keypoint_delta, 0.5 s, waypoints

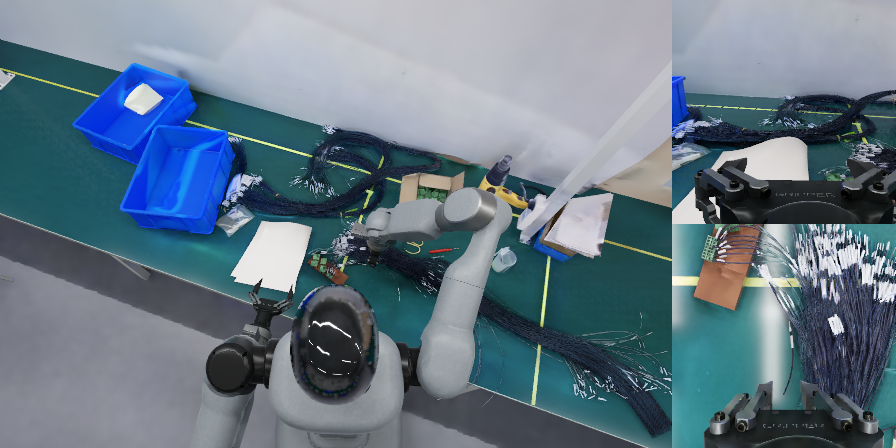R 122 1332 531, 0 100 0, 33 0 94, 28. L -209 1230 430, 20 24 95, 98 -1 -21, 102. Camera 1398, -1 89 46, 100 1 0

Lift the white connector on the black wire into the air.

R514502500495500502505500498
